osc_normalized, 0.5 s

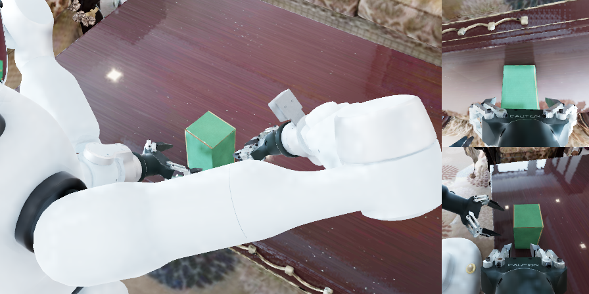R 445 -149 185, 11 65 -75, 98 -18 0, 39. L 408 -24 110, 80 -15 -58, 18 98 0, 100. Camera -165 -493 1064, 52 34 -78, 54 -84 0

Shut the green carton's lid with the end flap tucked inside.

done
